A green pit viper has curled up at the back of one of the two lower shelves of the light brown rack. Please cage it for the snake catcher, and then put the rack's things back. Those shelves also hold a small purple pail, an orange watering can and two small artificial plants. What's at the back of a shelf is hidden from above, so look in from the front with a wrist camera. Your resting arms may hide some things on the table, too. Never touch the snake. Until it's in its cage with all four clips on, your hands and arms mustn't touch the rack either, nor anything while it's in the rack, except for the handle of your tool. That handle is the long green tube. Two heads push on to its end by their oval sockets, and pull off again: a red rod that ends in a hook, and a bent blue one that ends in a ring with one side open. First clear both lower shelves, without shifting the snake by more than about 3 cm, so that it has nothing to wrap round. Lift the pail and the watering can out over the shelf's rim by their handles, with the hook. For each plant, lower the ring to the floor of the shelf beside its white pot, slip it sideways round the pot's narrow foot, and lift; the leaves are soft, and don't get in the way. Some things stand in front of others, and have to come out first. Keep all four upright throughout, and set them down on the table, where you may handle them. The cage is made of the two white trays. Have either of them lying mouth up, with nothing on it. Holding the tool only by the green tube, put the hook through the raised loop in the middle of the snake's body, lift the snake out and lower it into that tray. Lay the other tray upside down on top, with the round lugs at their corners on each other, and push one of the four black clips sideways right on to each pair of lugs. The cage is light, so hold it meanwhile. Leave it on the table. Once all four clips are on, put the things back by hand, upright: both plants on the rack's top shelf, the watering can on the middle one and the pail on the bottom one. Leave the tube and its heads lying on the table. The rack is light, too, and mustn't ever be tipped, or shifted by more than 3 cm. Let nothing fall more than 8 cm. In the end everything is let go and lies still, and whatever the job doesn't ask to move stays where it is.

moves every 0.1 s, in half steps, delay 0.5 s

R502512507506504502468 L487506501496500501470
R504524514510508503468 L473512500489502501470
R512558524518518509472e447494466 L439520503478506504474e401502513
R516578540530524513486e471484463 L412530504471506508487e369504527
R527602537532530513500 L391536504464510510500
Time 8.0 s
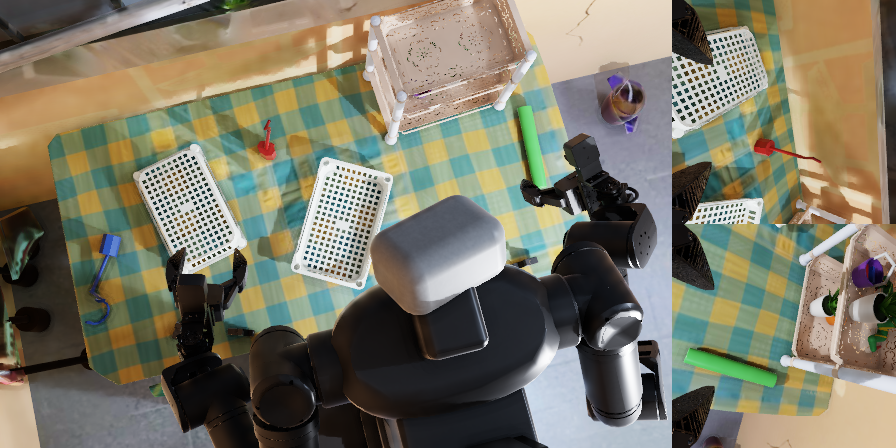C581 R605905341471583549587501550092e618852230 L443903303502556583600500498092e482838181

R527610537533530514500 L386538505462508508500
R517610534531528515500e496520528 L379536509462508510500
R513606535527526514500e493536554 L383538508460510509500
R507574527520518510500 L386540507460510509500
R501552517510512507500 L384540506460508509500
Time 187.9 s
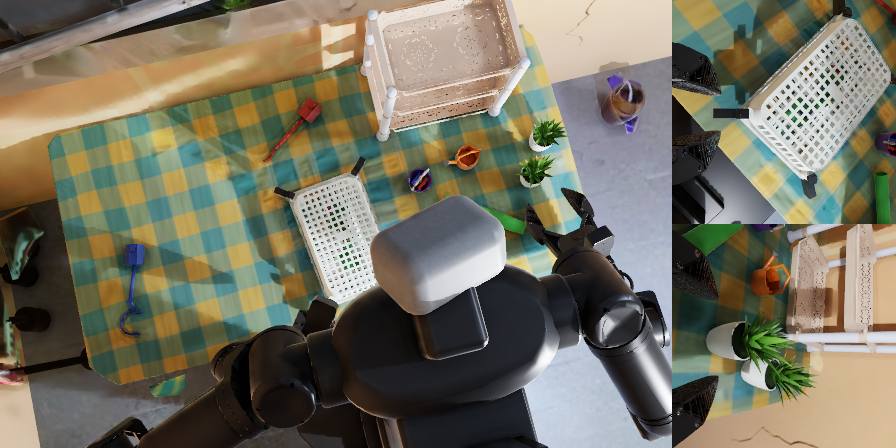C581 R612934333463543583592501540076e634842227 L497924267519588543591501458035e425819202

R500498506
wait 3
R497502510
R494506515
R487512532
R482522541
R477522550
R478522548
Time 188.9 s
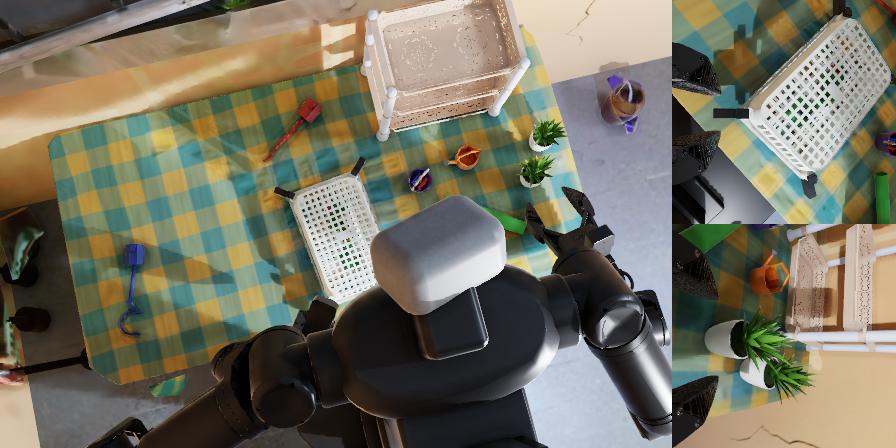C581 R612934335464543583592500540076e634843228 L497924267519588543591501458035e425819202

R481516536
R487510523
R493508510500500500460
R497504503500500500460
R500502500500500500460
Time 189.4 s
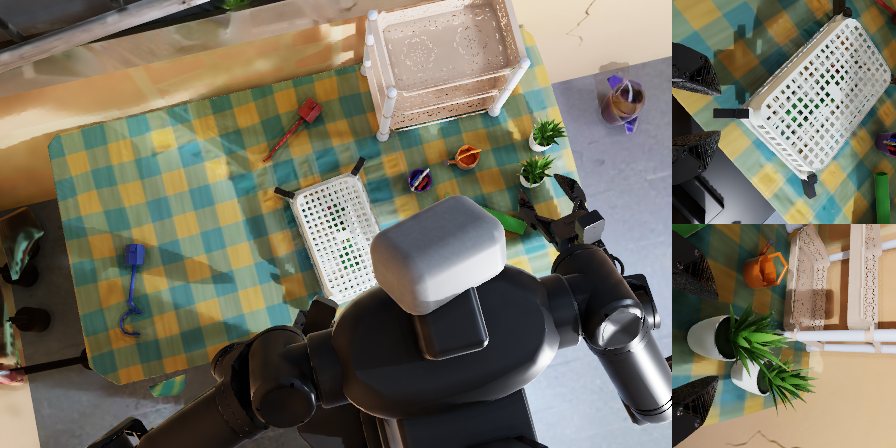C581 R609939344464543583592500540076e632847233 L497924267519588543591501458035e425819202

R498500499500500500460
R498502499500500500460
R498502499500500500460
R498502499500500500460
R498488499
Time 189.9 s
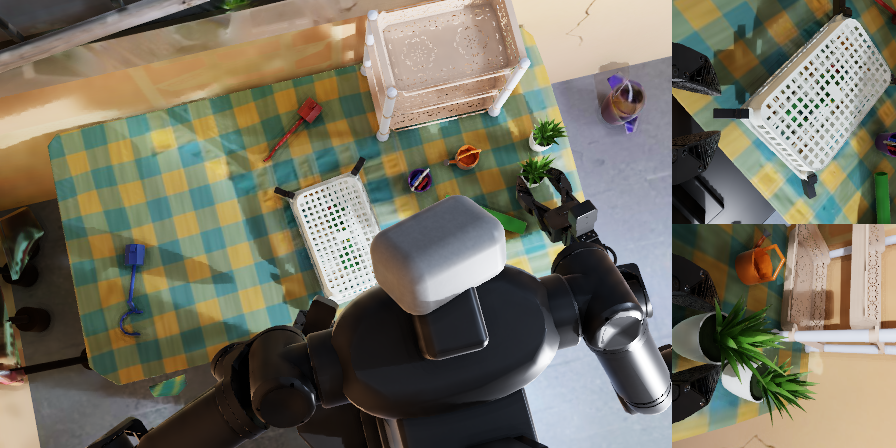C581 R607940347464542583592500540049e631850236 L497924267519588543591501458035e425819202

R498476499
R493444502e532464476
R490420507e539452467
R461396512
R444388515502496501490
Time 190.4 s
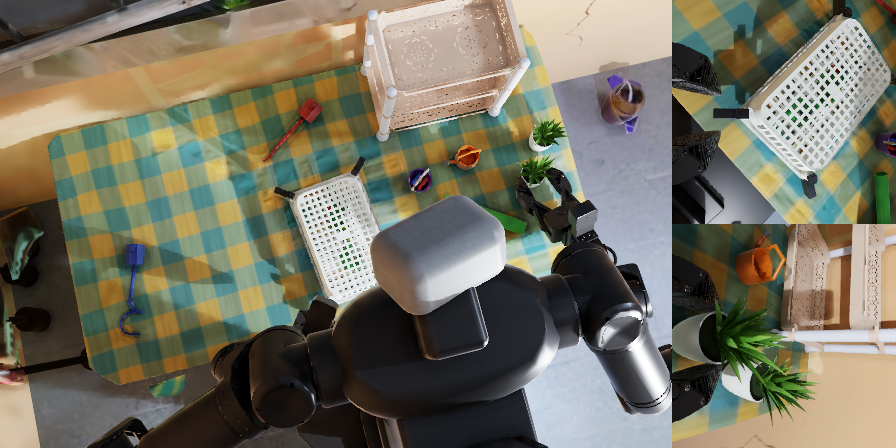C581 R607939347464543583592501540049e633848234 L497924267519588543591501458035e425819202

R432380520504494501490
R431382522
R427380523e508478486
R425380522502496501490e503488490
R424382526503496503490
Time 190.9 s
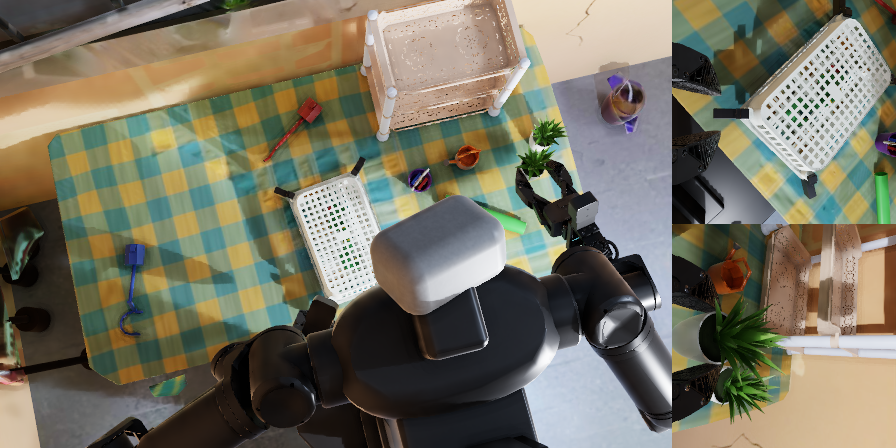C581 R601921349464543582592500540049e638840229 L497924267519588543591501458035e425819202

R421382527503496503490
R417386528504496501490
R411382533506494502490
R406386531506494502490
R405386533508494502490
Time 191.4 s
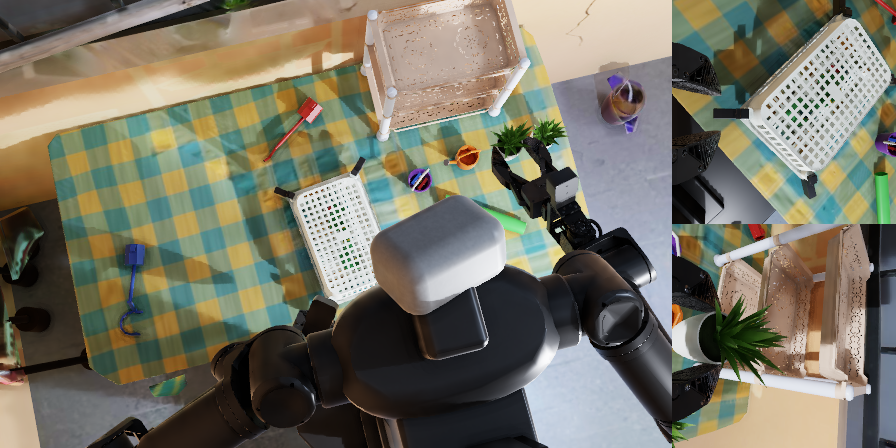C581 R583894354462544581591501542049e641836228 L497924267519588543591501458035e425819202

R412400539507494504490
R422412548507496504490e416586619
R441442560505498504490e426564612
R453466568505498504490
R471496573
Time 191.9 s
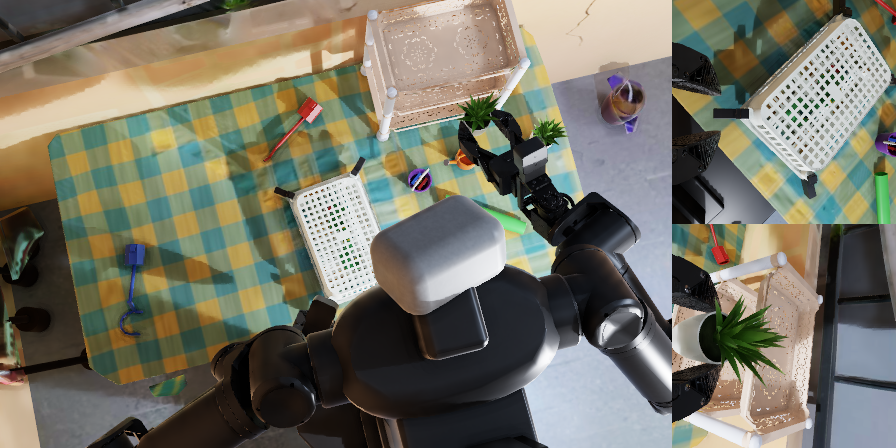C581 R562870360460545580589500545049e638847242 L497924267519588543591501458035e425819202

R469504572
R471508571
R469506570
R478514554
R483522539
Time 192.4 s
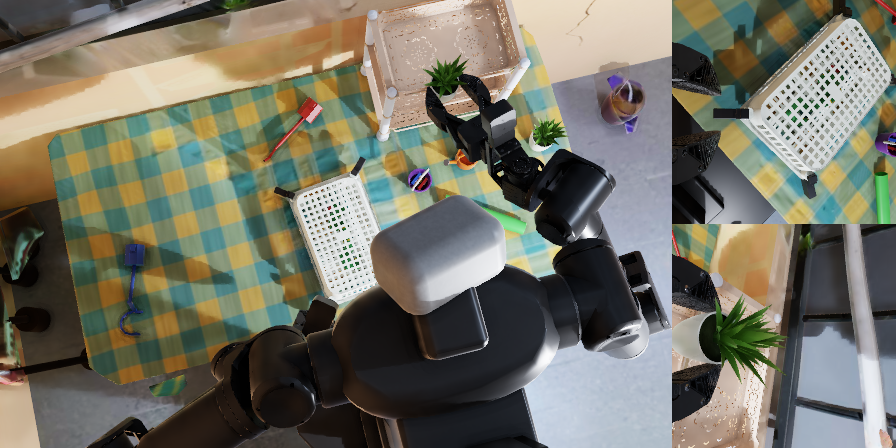C581 R549860374458543580588500547049e624861266 L497924267519588543591501458035e425819202

R491540516
R497546503
R499548496
R499540496
R499524498
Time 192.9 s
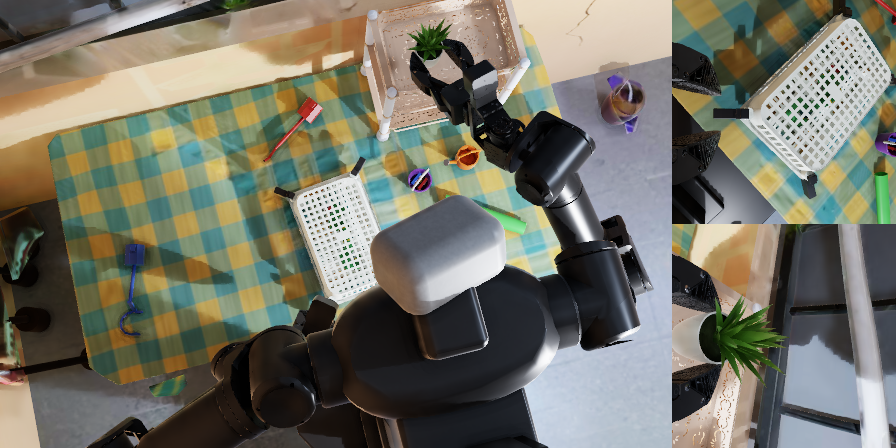C581 R543864389458542580589501546049e620862278 L497924267519588543591501458035e425819202

R499514498
R499506498
hold
hold
hold
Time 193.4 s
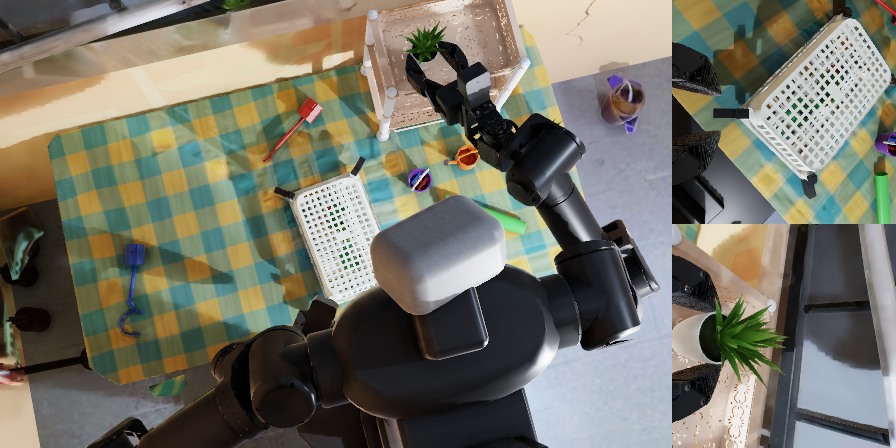C581 R543872390458542580588500547049e622861276 L497924267519588543591501458035e425819202

R501502498500500500519
R501500498500500500519
R501500498500500500516
R500500500500500500507
R504496493
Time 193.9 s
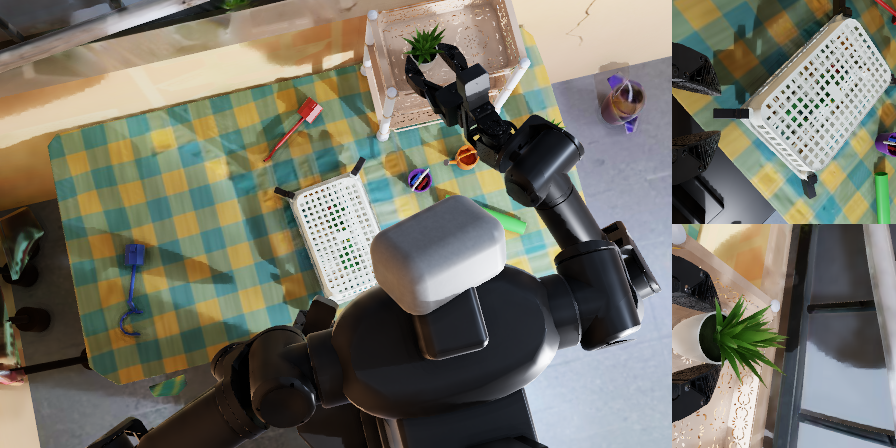C581 R543873390458542580588500547049e622861276 L497924267519588543591501458035e425819202

R506492487
R517482471
R525474457
R530464434
R533460414
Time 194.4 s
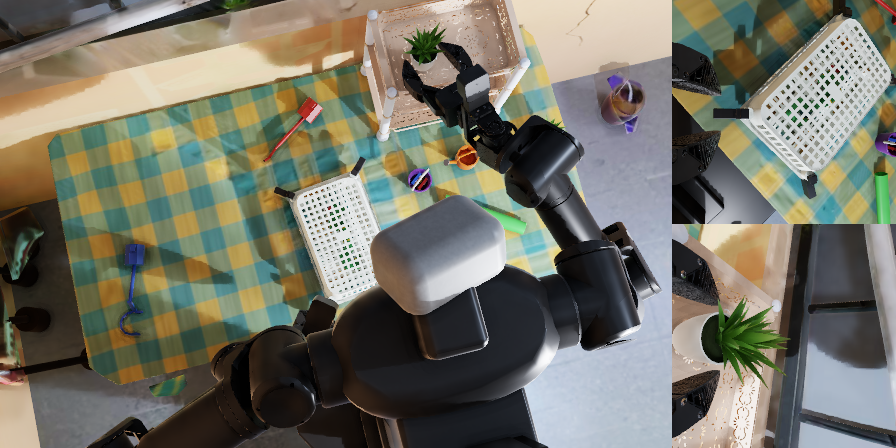C581 R543873389457542580588501547066e623861274 L497924267519588543591501458035e425819202

R539466409500502500510
R544478413501502498510
R559524440501506498508
R576566461500510500500e551434390
R586606471495512496500
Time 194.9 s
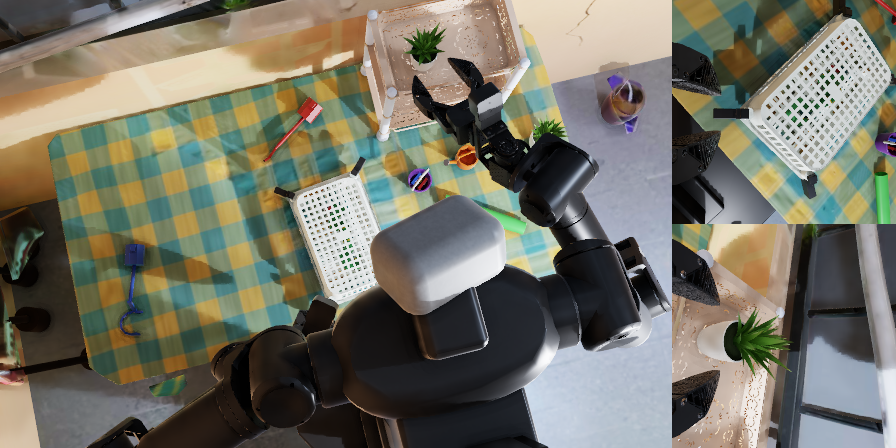C581 R548866375457542580588501547066e628858264 L497924267519588543591501458035e425819202

R589616474493514496500
R590616478494514498500
R592614479494514498500
R593614481495514496500
R590608482497514497500
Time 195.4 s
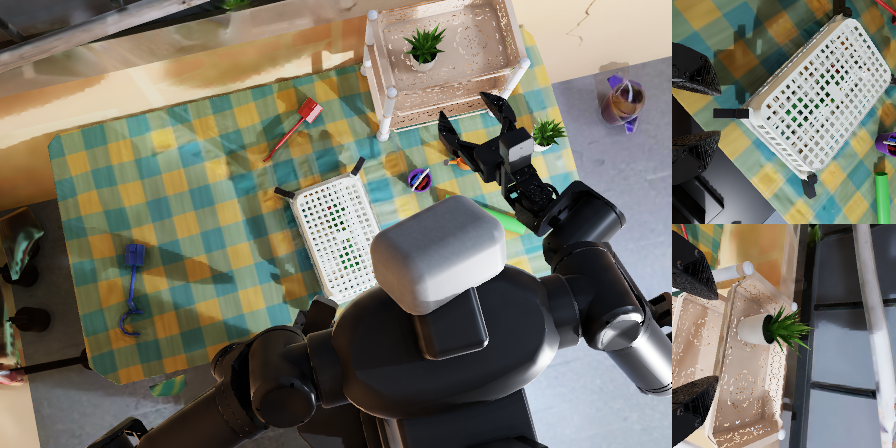C581 R564872363462540584591500541076e637848241 L497924267519588543591501458035e425819202

R590606482498514499500e469506477
R590606482498514499500e468514487
R592608485496514499500
R591604489498514499500
R586596490498514499500
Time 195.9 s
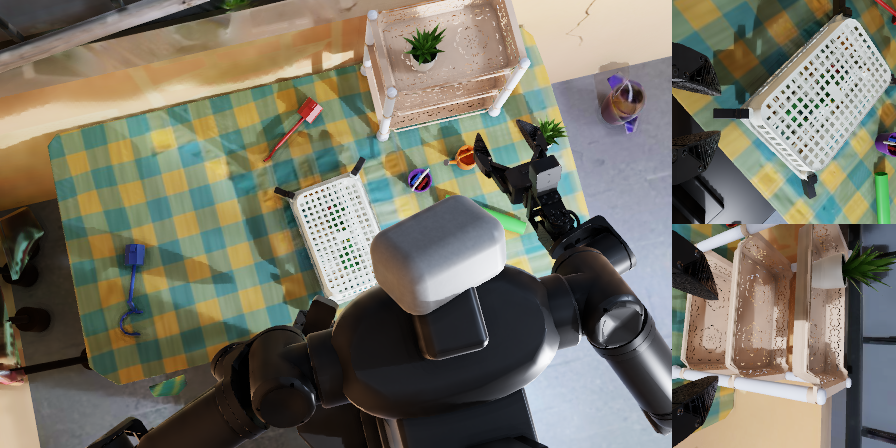C581 R585898359472541587595500531076e637841229 L497924267519588543591501458035e425819202

R582594488498514499500
R560566492501510498500
R541546495498506499500e504512524
R518518501e512504516
R506506502
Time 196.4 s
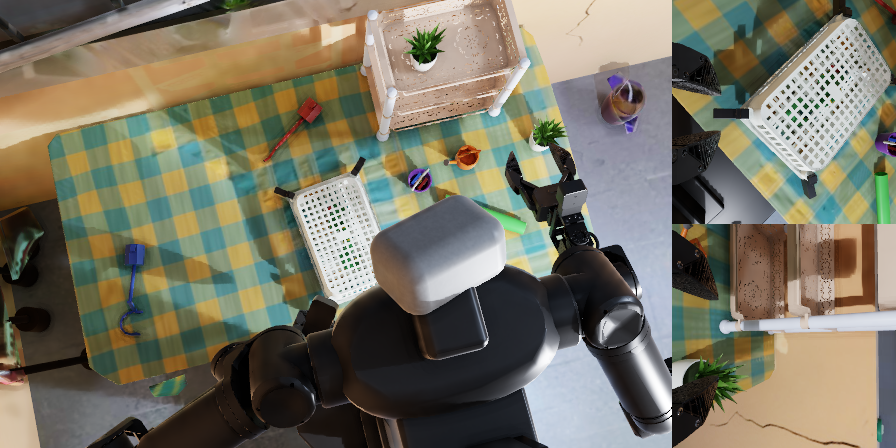C581 R609926354483542589598501519076e631845229 L497924267519588543591501458035e425819202

hold
hold
hold
R500504508
R497506516
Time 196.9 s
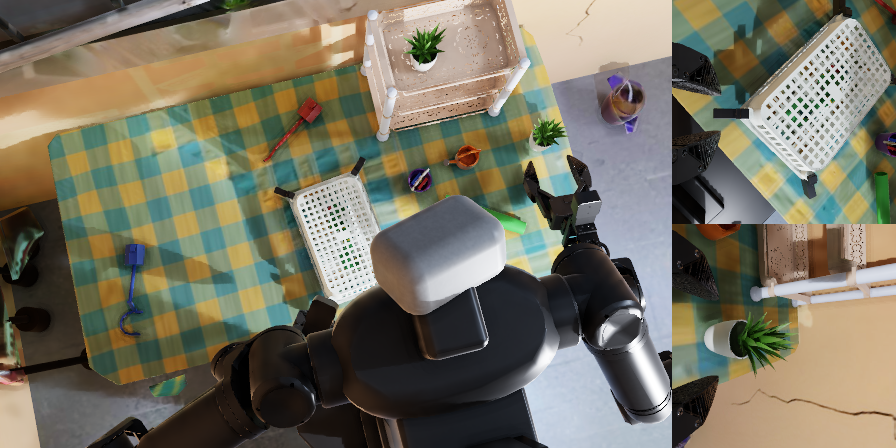C581 R616934353486543589599500516076e630849232 L497924267519588543591501458035e425819202

R495514532
R494520544
R491522552
R491520554e498524551
R493516540e502516542
R495510526
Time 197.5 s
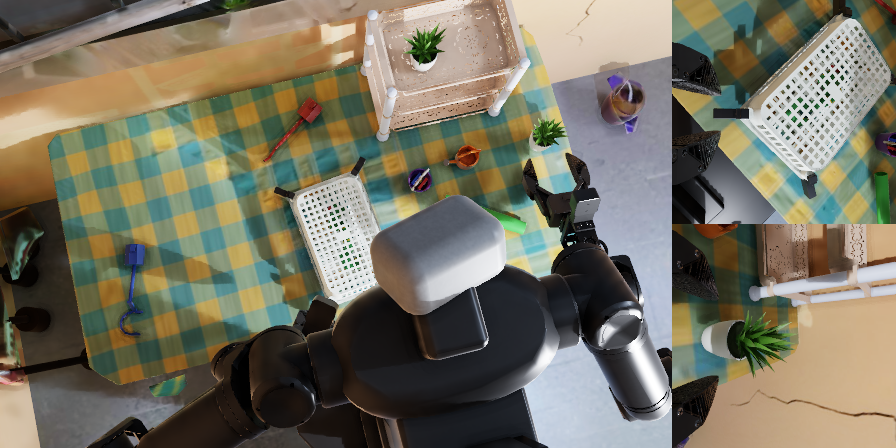C581 R616935356486543589599500515076e630850235 L497924267519588543591501458035e425819202

R497506510500500500460
R499500504500500500460
R500500500500500500460
R500500500500500500460
R500500500500500500460
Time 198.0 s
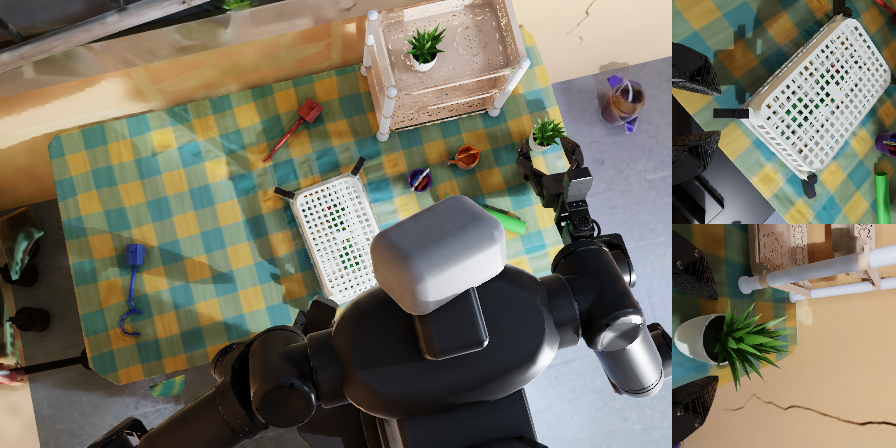C581 R614940367486543589599500515076e628855244 L497924267519588543591501458035e425819202

R500500500500500500460
R500500500500500500460
R500486500
R500474500
R494438498
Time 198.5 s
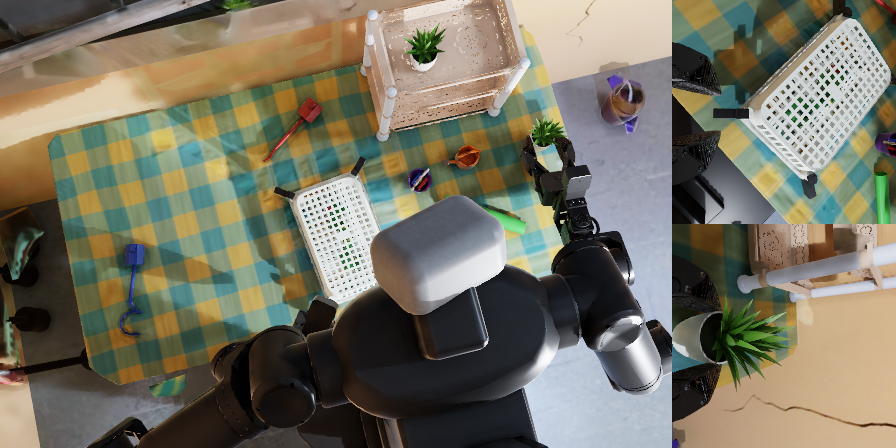C581 R614940367486542589599500515049e628855245 L497924267519588543591501458035e425819202

R488412492
R468388480
R453382468
R442378464
R441378466
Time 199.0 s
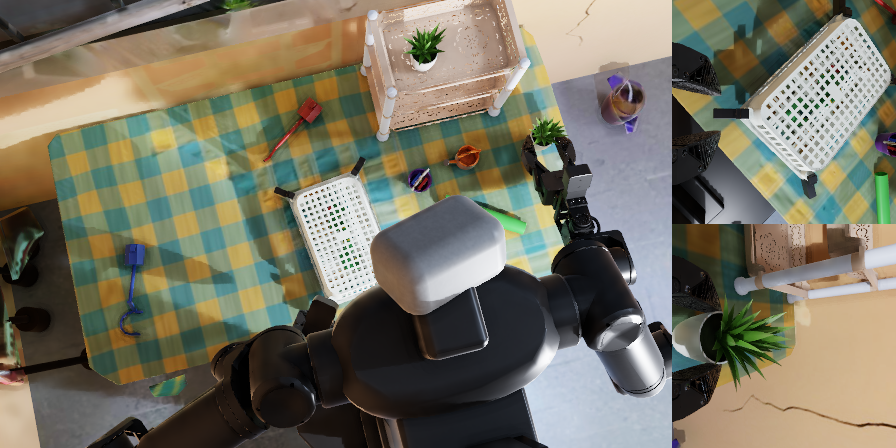C581 R613935367487543589599501515049e631852241 L497924267519588543591501458035e425819202

R438378478e502462457
R437378488e495476467
R436374506
R432376518
R428374531
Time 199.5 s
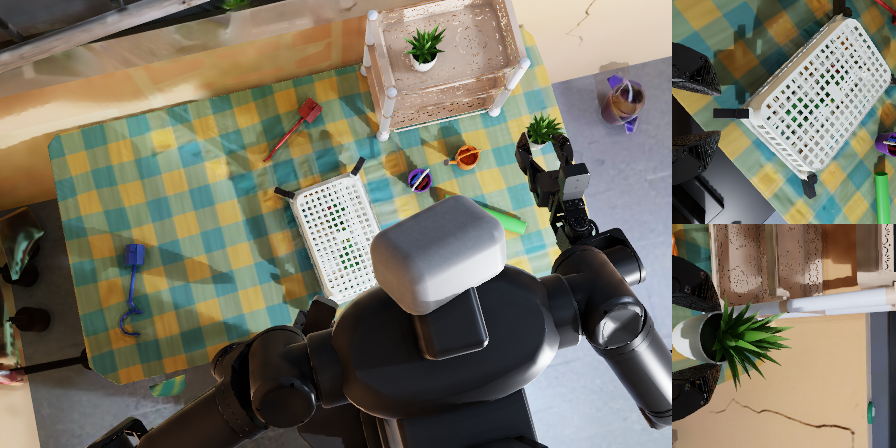C581 R601905359487543589599500515049e638841230 L497924267519588543591501458035e425819202

R426372541506498502490
R430376548508498502490
R431380553508498502490
R448418564508500502490
R465444577510500503490
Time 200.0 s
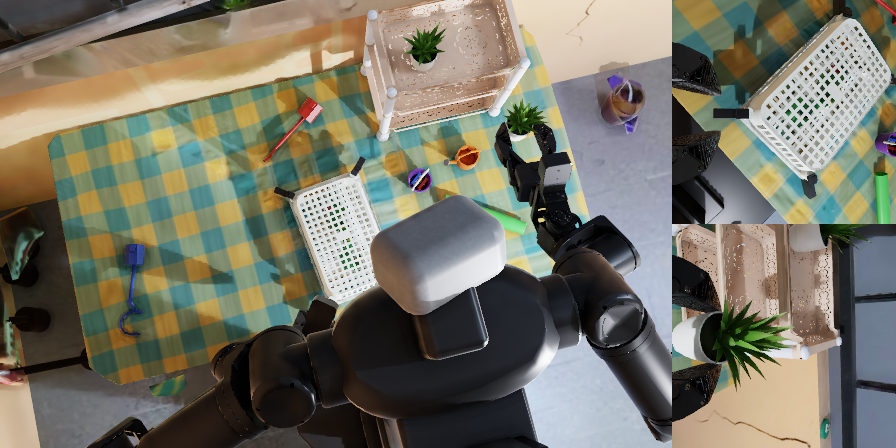C581 R585878361487545588599500515049e635844233 L497924267519588543591501458035e425819202

R478488577
R483498580
R485506579e494506577
R484508577e495502574
R488514563
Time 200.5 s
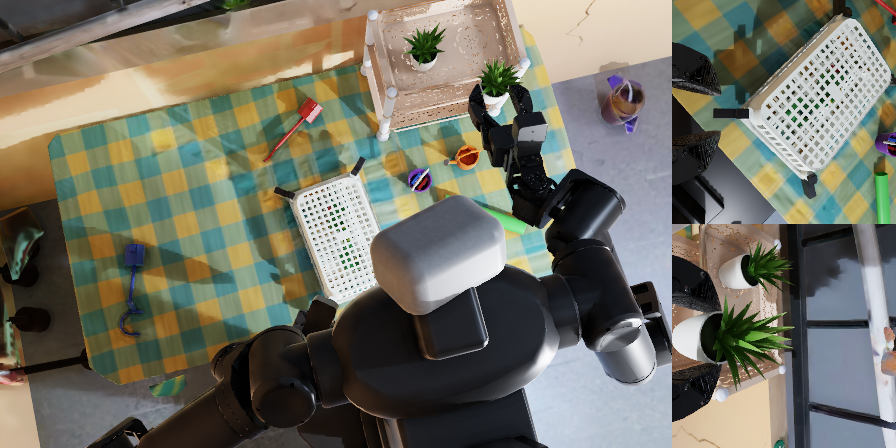C581 R572860375486543589599500515049e626859256 L497924267519588543591501458035e425819202

R488522549
R493536525
R496546507
R497548497
R497542495
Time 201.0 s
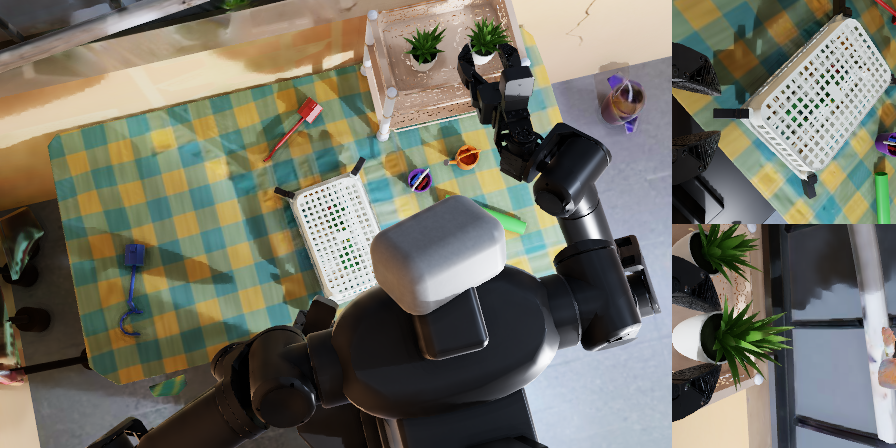C581 R569862392486542590599500515049e622862271 L497924267519588543591501458035e425819202

R499524498
R501514498
R501504498
hold
hold
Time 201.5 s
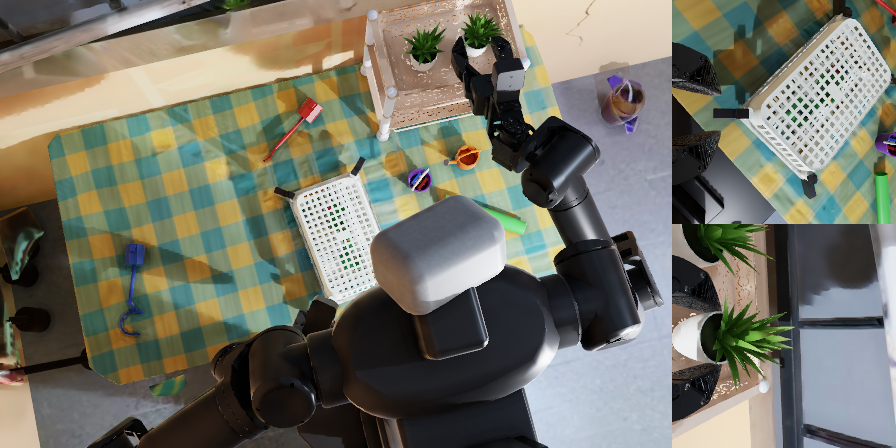C581 R568871396486542590599500515049e623861272 L497924267519588543591501458035e425819202

hold
hold
R498500499500500500519
R498500499500500500519
R498500499500500500517
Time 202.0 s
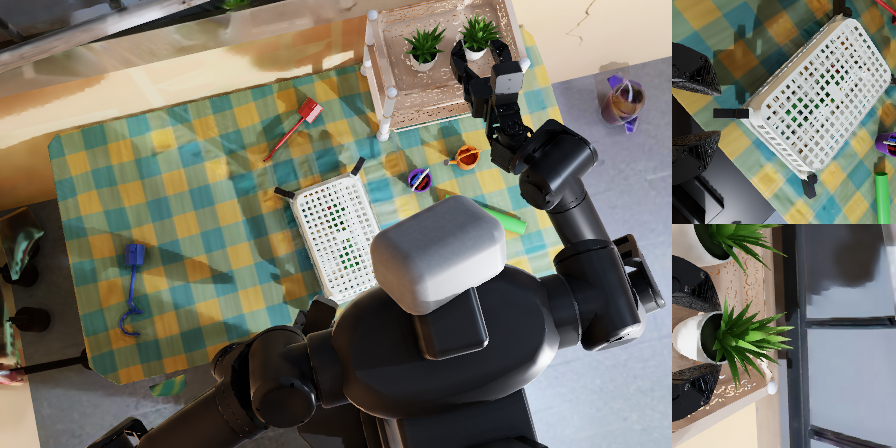C581 R568873395486542590599500515049e624861271 L497924267519588543591501458035e425819202

R500500500500500500508
R502496494
R504492487
R507484469
R511480455
R515470434
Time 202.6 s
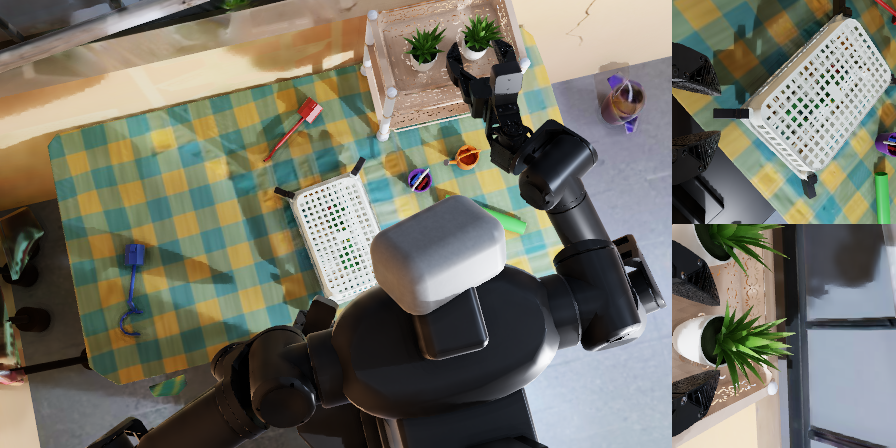C581 R568873395486542590599500515067e624861270 L497924267519588543591501458035e425819202

R519464418
R522468411500498500500
R522476409500496500500
R521526427498482499509
R522572446497468497509
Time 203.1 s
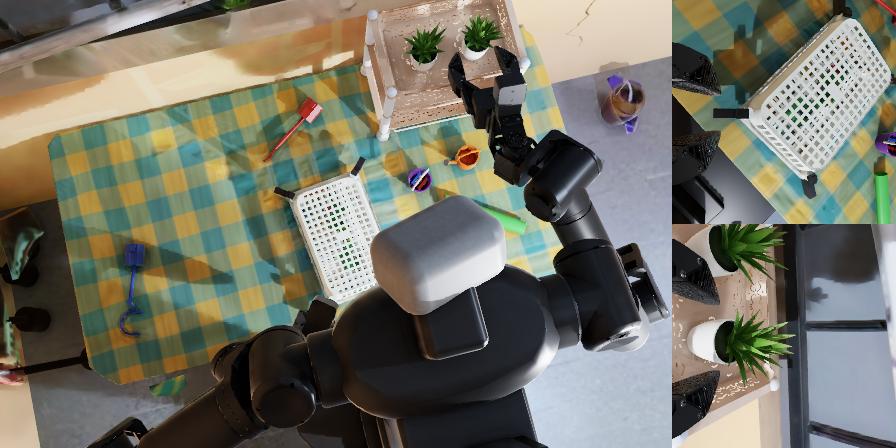C581 R569869386486542590599500515067e627859263 L497924267519588543591501458035e425819202

R531620457492460491507
R530634463492456491500
R534640468492458491500
R532638468492458491500e523480513
R530634469493456494500e513500529
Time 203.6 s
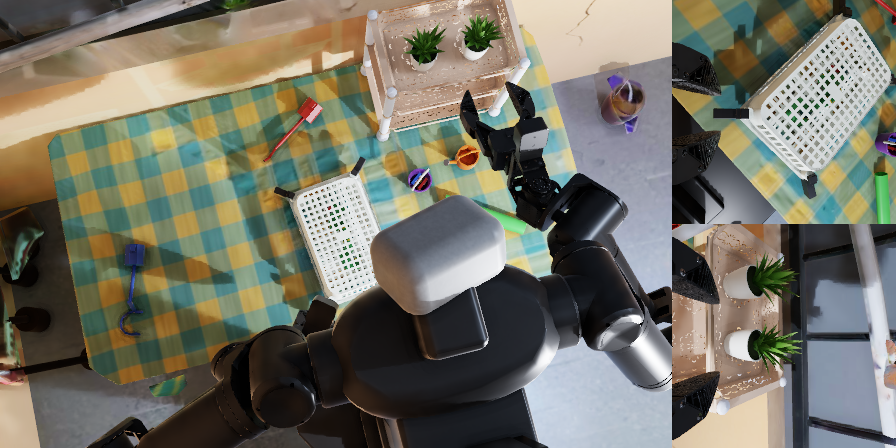C581 R573871366469541586594501533074e640847245 L497924267519588543591501458035e425819202

R529632473495456496500
R529630477495456494500
R528630477495456494500
R526620481495460494500
R524616482495462494500
